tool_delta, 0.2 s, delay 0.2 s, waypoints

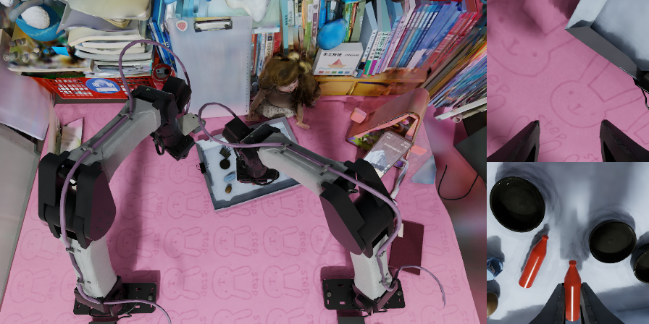R 34 789 265, -1 100 2, 100 1 4, 10. L -182 742 330, 0 100 0, 77 0 -64, 41. Camera 822, 0 93 37, 100 0 0

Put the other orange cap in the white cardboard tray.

R498506515498497502490 L500500500500500499499
